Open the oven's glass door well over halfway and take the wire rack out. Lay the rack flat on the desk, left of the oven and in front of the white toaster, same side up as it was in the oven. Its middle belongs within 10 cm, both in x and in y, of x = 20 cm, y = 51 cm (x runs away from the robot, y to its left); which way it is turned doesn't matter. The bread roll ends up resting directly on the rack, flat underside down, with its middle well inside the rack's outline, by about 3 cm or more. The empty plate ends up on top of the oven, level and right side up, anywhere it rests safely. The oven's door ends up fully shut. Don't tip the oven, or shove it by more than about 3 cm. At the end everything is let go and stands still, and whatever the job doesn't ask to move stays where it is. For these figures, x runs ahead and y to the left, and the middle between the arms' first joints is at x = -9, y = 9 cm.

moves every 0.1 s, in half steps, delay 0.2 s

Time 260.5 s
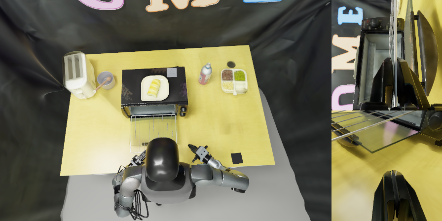C571 R535775294429528564567500574000e583725246 L483766288568499573499600503004e455742218

hold
L493498491498496500497
L485494483498494500497
L478492476498492500497
L476488478500492500497
L473488480498494500497
L475488480498494500497e485468483
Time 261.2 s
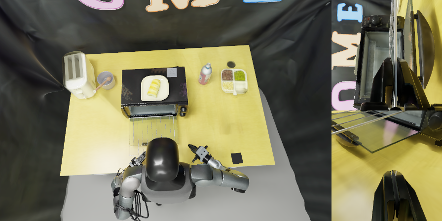C571 R535775294429528564567500574000e583725246 L480765285566500575500600501004e455740216

L481492485e485474487
L481492485498492500497
L479490482496490498497
L476490478494490500497
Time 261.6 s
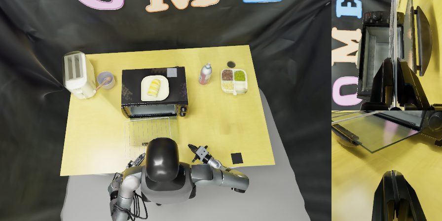C571 R535775294429528564567500574000e583725246 L476764281563501578500600499004e453735213

L473490480496490502497
L473490480496490502497
L474490478496490502497
L474490478496490500497
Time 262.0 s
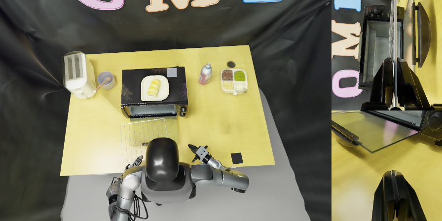C571 R535775294429528564567500574000e583725246 L473762278558503581501600496004e454731210

L471490480496488500497
L469492482494486500497
L467492479494486502497
L469492480494486502497
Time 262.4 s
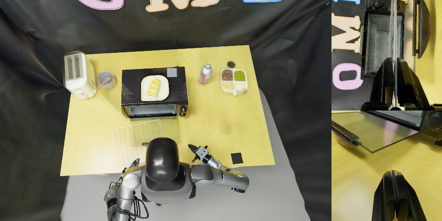C571 R535775294429528564567500574000e583725246 L468760274553504585502600494004e455727208

L469492480494486502497
L467494479494486502497
L473496484494488502497
L471496486496486502497
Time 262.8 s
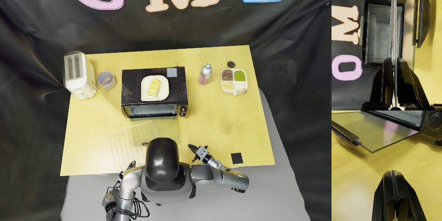C571 R535775294429528564567500574000e583725246 L464759271546506588503600491004e456723206

L469496486496484502497
L463496483494482504497
L463496483494482504497
L461494485496480504497
